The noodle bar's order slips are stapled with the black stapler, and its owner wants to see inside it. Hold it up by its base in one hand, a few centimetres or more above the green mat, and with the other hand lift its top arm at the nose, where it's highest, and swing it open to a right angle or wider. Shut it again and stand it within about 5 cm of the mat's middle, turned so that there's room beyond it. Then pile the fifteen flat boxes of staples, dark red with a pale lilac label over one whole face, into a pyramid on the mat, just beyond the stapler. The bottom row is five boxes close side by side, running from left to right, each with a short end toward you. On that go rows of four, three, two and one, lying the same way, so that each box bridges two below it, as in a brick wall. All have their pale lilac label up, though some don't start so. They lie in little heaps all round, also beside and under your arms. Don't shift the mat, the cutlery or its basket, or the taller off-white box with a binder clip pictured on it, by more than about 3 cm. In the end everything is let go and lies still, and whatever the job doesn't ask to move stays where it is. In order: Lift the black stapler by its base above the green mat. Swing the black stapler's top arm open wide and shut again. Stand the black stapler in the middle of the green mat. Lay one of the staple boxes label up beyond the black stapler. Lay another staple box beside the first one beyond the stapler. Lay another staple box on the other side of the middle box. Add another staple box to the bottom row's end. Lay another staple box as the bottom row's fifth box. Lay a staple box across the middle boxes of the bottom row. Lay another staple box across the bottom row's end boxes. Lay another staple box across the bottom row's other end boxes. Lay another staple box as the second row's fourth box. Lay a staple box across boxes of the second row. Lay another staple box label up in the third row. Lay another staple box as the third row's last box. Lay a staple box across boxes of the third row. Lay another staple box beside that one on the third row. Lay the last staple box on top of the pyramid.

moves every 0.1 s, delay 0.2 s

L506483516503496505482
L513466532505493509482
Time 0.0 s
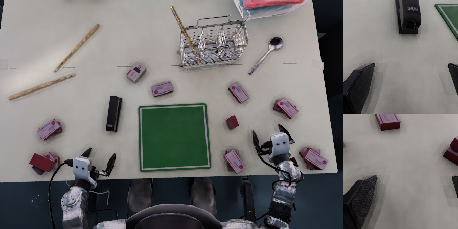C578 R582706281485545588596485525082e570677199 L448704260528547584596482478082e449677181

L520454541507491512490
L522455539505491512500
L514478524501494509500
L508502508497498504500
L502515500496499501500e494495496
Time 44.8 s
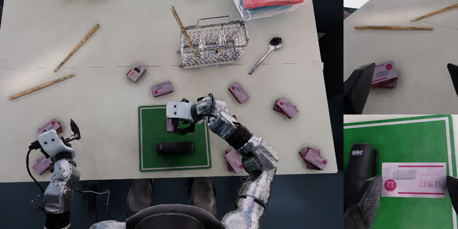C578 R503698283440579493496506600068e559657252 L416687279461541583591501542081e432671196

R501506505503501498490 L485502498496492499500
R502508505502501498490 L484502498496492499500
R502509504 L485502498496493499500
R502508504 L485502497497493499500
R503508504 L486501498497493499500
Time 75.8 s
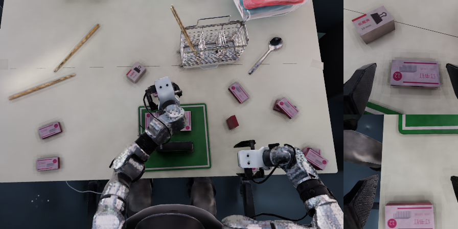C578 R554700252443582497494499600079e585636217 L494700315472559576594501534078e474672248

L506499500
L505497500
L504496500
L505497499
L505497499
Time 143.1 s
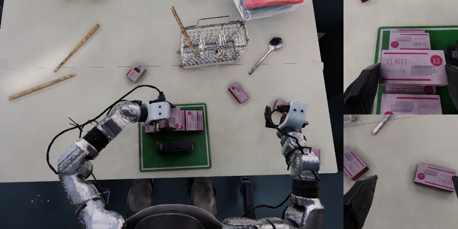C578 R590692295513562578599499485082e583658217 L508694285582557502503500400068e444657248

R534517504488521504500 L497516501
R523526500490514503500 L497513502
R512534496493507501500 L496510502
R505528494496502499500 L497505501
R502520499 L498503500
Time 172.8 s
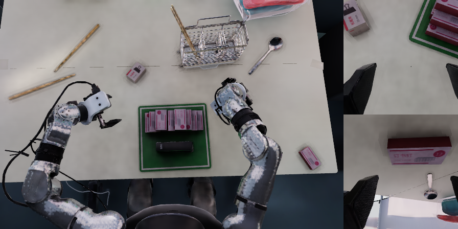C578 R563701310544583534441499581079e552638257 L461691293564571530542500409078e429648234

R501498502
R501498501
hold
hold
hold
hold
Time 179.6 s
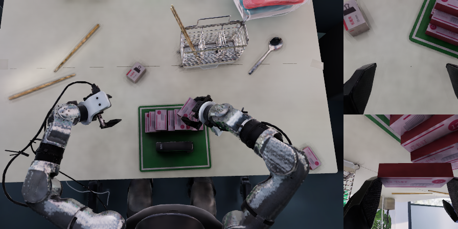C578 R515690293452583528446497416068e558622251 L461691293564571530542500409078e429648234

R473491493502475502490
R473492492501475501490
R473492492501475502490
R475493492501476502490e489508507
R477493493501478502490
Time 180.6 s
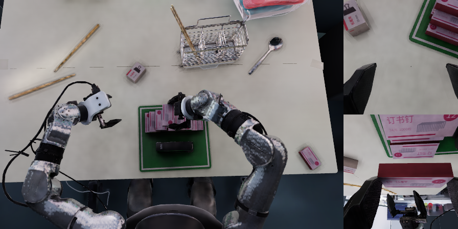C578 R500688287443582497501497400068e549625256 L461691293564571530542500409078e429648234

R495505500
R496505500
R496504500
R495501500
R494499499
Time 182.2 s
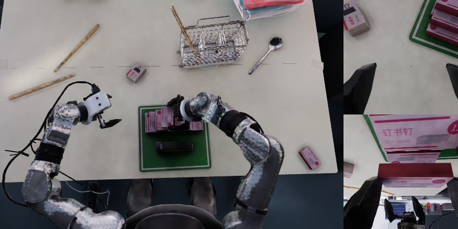C578 R499691287442581496502497400068e549628257 L461691293564571530542500409078e429648234

R496509496503499498490
R496509495503499498490
R498506497
R501504498
R502506499
R503509499
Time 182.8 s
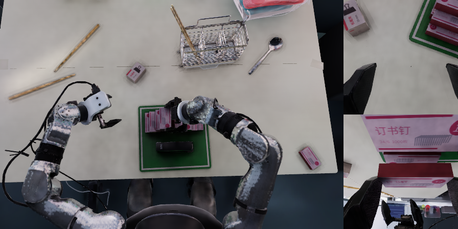C578 R497693286443582498503500400068e548628257 L461691293564571530542500409078e429648234

R503511499
R503510500
R504510500
R505510501e496502501
R505507500e496500501
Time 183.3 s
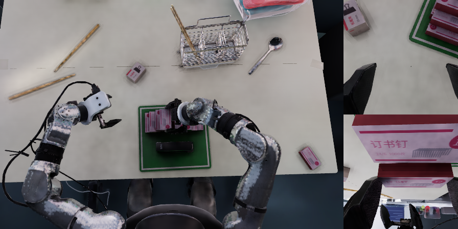C578 R497696285443582498503500400068e548630257 L461691293564571530542500409078e429648234

R504504500
R503503500
R503503500
R503502500
R503502500
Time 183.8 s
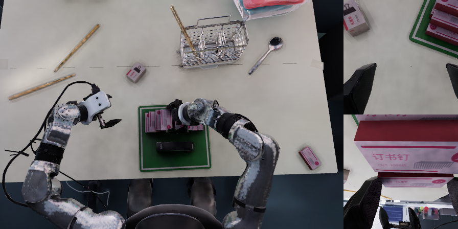C578 R498698285443582498505501400068e547630258 L461691293564571530542500409078e429648234

R503502500
R502502500
R502502500
R502502500
R502502500
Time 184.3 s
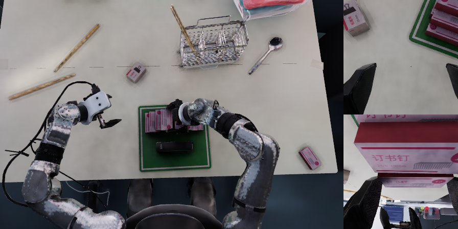C578 R498698285443582498504501400068e547630258 L461691293564571530542500409078e429648234

R501502500
R501502500
R502502500499500499514
R502502500499500499513
R500500500499500500509
R496496500
R496484500
R496471500
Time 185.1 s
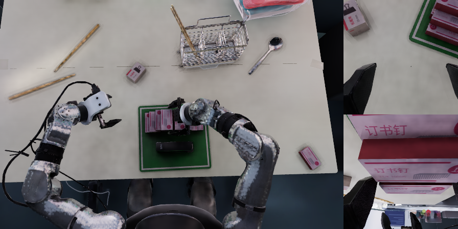C578 R500699286445584498503499400079e548630257 L461691293564571530542500409078e429648234

R509475497499507505500
R521488492497515508500
R529496490497520511500
R528499487497520511500
R527501486498519511500
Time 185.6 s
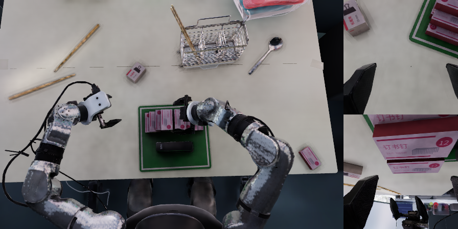C578 R505691286440580504492499400079e554625254 L461691293564571530542500409078e429648234

R527501487498519510500
R527502487499519510500
R528502488500520509500e532511470
R528502487500520509500e530512467
R528500488502519508500
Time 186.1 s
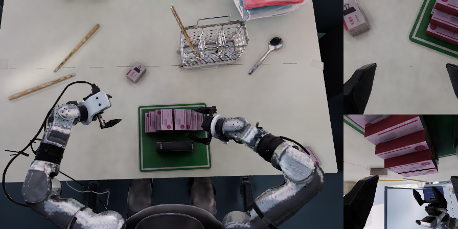C578 R517691283433571522464495407079e568626245 L461691293564571530542500409078e429648234

R526498490503519507500
R527499489502520506500
R529501487501520505500
R529502487501520505500
R530503487500521504500
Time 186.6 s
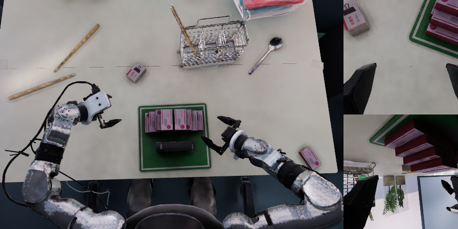C578 R534691279439562549432491427079e580629229 L461691293564571530542500409078e429648234

R530502487500521503500
R531502487499521502500
R531503486498521502500
R532504486497522502500
R533504485496522501500
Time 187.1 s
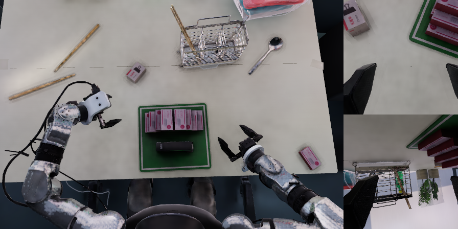C578 R550691275457559568412489454079e583629217 L461691293564571530542500409078e429648234

R533505485494523501500
R533506485493522501500e496492487
R532506485491522501500e496490491
R532500491494521500500
R531494497495521500500
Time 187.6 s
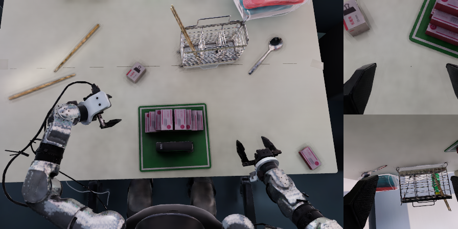C578 R567693269483565574401489488079e582628207 L461691293564571530542500409078e429648234

R532502489491521501500
R533504486489522502500
R534505485488522502500
R533505485487521502500
R533505485487521503500
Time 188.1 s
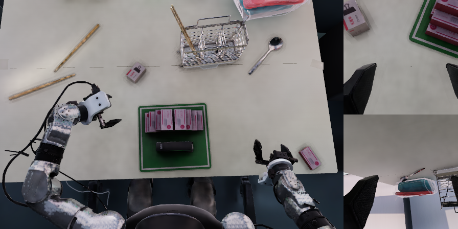C578 R581692266507572570403490520079e581625203 L461691293564571530542500409078e429648234

R533504485487521504500e499494506
R533504486487521505500e500495509
R531502489487520505500
R530499492489520506500
R531501487488520507500
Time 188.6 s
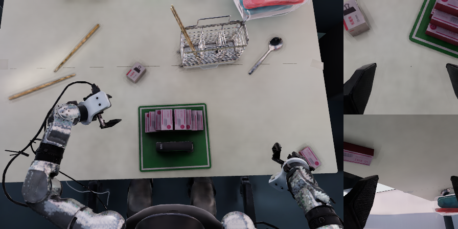C578 R596694261523584550414494551079e581624205 L461691293564571530542500409078e429648234

R532502486488520507500
R531502486488520508500
R531501487489521508500
R521500489493515506500
R519500490494513506500
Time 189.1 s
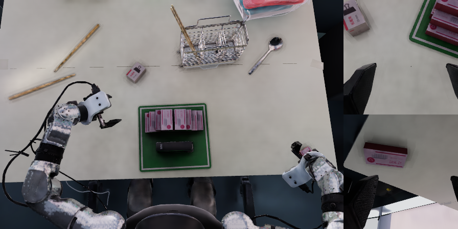C578 R609694258526592527432498574079e582627211 L461691293564571530542500409078e429648234

R519501489493512506500
R520502489493513506500
R514500489495510503500
R508504491497506502500
R503509492498503501500
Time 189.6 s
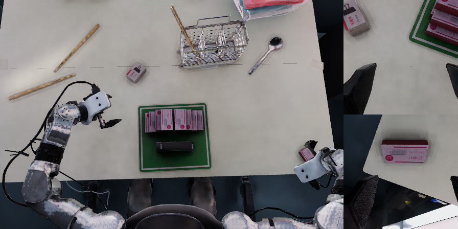C578 R617694256523596514447500585079e583630219 L461691293564571530542500409078e429648234

R502511494
R502510495
R501511495
R501511495
R501510495
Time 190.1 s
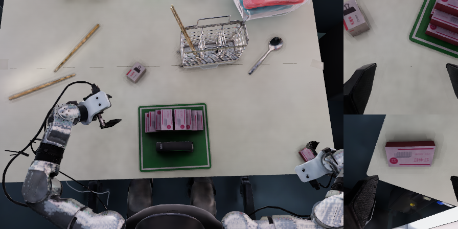C578 R618697255522597512449501586079e583632221 L461691293564571530542500409078e429648234

R501506495
R501504495
R501502494
R501502494
R501502494
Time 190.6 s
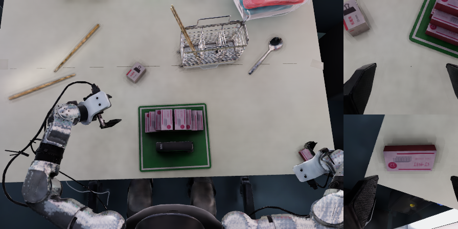C578 R618699256522597512449501586079e583633222 L461691293564571530542500409078e429648234

R502502494
R502501495
R502500497
R501500498
hold
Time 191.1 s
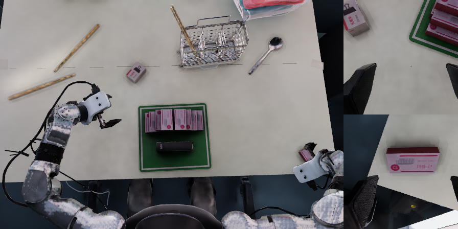C578 R618700255522597511450501586079e583633222 L461691293564571530542500409078e429648234

hold
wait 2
R503513502501499499500
R507526505503498498500
R508528505503498498500
R507522505502499498500
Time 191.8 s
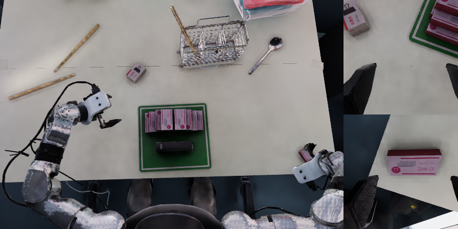C578 R618702254522597512450501586079e583634222 L461691293564571530542500409078e429648234

R505510503
R503504502
R503499500
R502500500
hold
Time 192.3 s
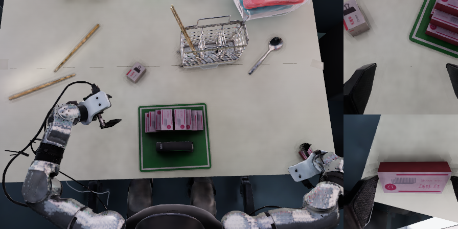C578 R620710256523596514449500586079e583639226 L461691293564571530542500409078e429648234

hold
R501500500500500499477
R501500500500500499477
R500500500500500500486
R500500500500500500489
R500500500500500500489
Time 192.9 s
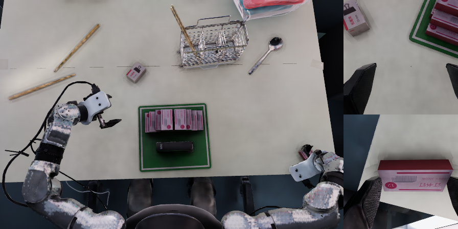C578 R620709256524596514449500586068e583639226 L461691293564571530542500409078e429648234

R500500500500500500489
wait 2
R499491500
R499481500
R485481504500501500490
R471487508500503500490
R461492512500504501490
R456493516502505502490
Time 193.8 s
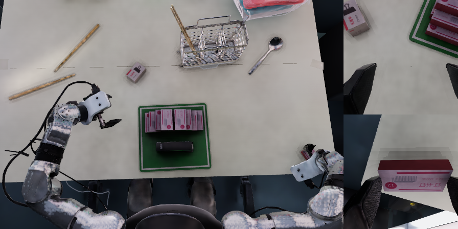C578 R618704256525596513450501587068e583635223 L461691293564571530542500409078e429648234

R456492516501505501490
R457491516502505501490
R457491516502505501490
R457490515502505501490
R457490515502505501490
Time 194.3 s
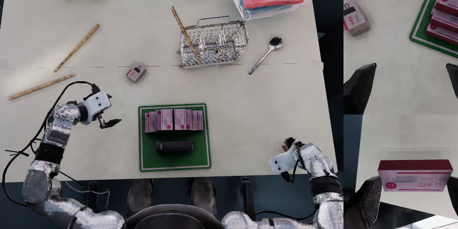C578 R601701260525596511456501590068e583630219 L461691293564571530542500409078e429648234

R457490516502505501490
R456490516501505501490
R456490516501505501490
R457489515502505500490
R458489514502505500490
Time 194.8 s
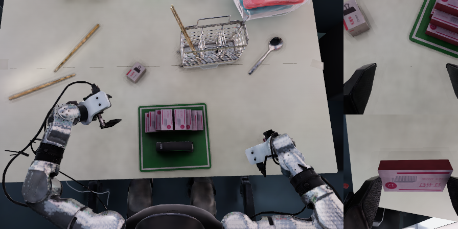C578 R584698264526596509463502593068e583631223 L461691293564571530542500409078e429648234

R458488514502505500490e494513526
R458488514502505501490e491513529
R458487515503505501490
R459484519505505500490
R459487517504505500490
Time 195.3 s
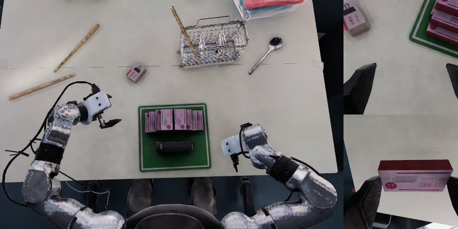C578 R566696268527596504471504596068e579636234 L461691293564571530542500409078e429648234

R460487516503505500490
R461488515503505500490
R461488515503506500490e466489529
R460488515503506501490e463486526
R462489511501507501490
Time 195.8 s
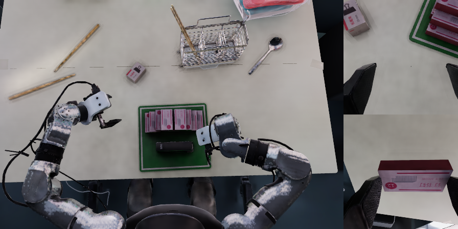C578 R548692274528596505476502597068e568638248 L461691293564571530542500409078e429648234

R463491510500507501490
R460489513501506501490
R459488513502505501490
R459488514502506501490
R459487514502506501490e455487504
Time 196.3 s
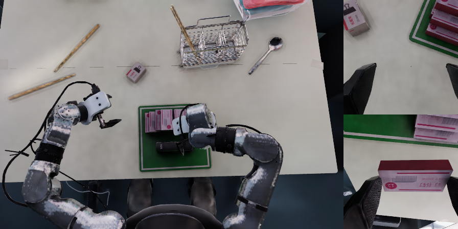C578 R531689278529596503484502599068e550635257 L461691293564571530542500409078e429648234

R459488513501506501490e454488500
R461489512501505501490
R465490511501504502490
R471489511501504502490
R476490510501503501490
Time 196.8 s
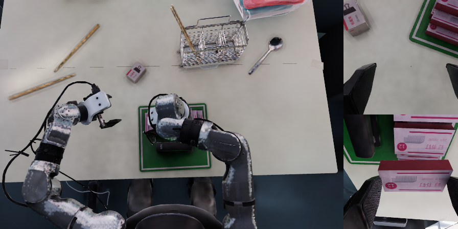C578 R513686282530595501492501600068e531633258 L461691293564571530542500409078e429648234

R480491507501502501490
R489498505
R495502504
R498505503
R498505502
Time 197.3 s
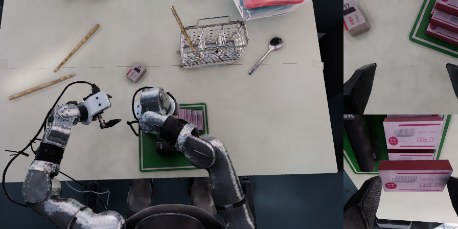C578 R505684285528596500497502600068e520633255 L461691293564571530542500409078e429648234

R498505501e493497497
R497505501e492496496
R497504500
R498501502
R498497502
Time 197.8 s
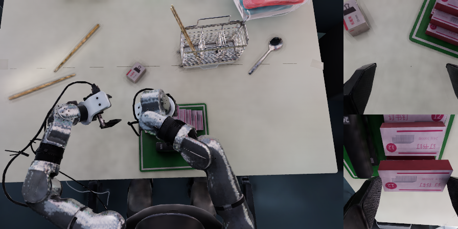C578 R505688285528596499496502600068e519634255 L461691293564571530542500409078e429648234

R498497502
R498497502
R498497502
R498497502
R498497501
R499498501
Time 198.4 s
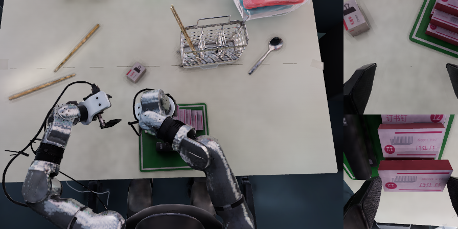C578 R505689285528596500496501600068e518634255 L461691293564571530542500409078e429648234

hold
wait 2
R501504497501501500490
R502509494502501501490
R501514494
R501517496
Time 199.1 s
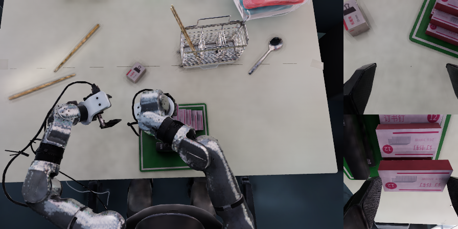C578 R505689285529596503496498600068e518634254 L461691293564571530542500409078e429648234

R499515498
R499511499
R499506500
R500503500
R500502499499500500514
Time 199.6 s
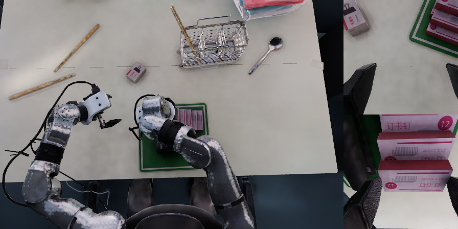C578 R505694284528596503497498600068e519636255 L461691293564571530542500409078e429648234

R500502499499500500513
R500502499499500500509
R500502499
hold
hold
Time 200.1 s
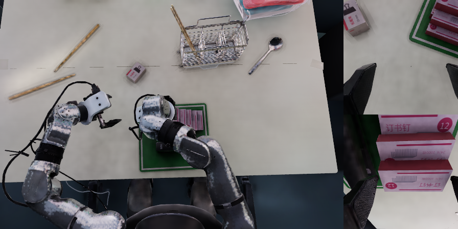C578 R505694284527596502497499600079e519637255 L461691293564571530542500409078e429648234

hold
hold
R500487500
R500474500
R515474500
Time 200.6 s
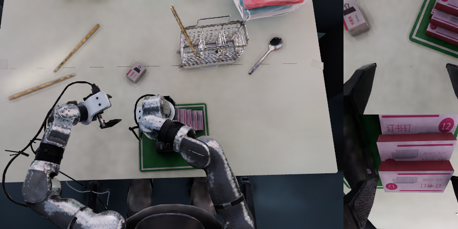C578 R505694284527596502497499600079e520636255 L461691293564571530542500409078e429648234

R530483498
R528492496e527479503
R524493494e524481500
R525494495
R528494496
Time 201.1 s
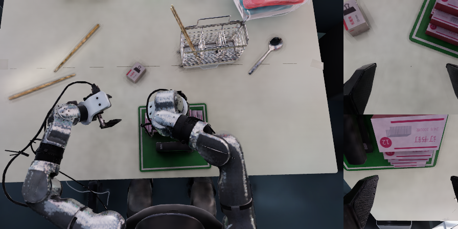C578 R514686285528596503497498600079e528628257 L461691293564571530542500409078e429648234

R515496496
R510496496
R511496498
R513495499
R510496499
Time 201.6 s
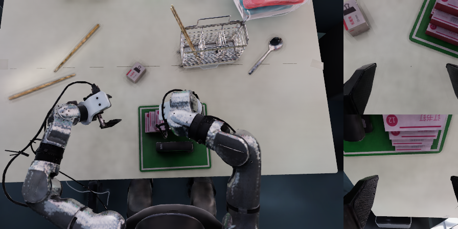C578 R523684284528596502497499600079e536624256 L461691293564571530542500409078e429648234

R507496499
R506496499
R506497499
R506496499
R505497500
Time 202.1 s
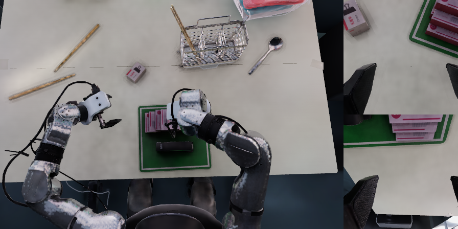C578 R528683284528596501497499600079e540622256 L461691293564571530542500409078e429648234

R503497500
R500498500
R499498501
R498498501
R498497501
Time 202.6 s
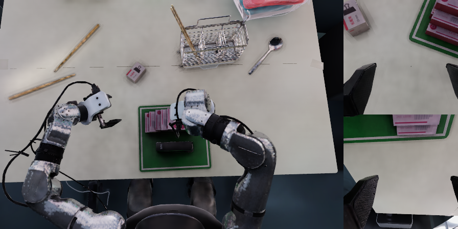C578 R530682284528596501497500600079e542621255 L461691293564571530542500409078e429648234

R498497501
R499498501
hold
hold
hold
hold
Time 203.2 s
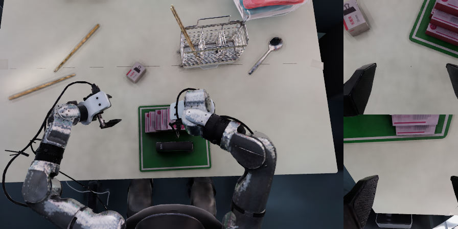C578 R530682284528596501497499600079e542621255 L461691293564571530542500409078e429648234

hold
hold
hold
hold
hold
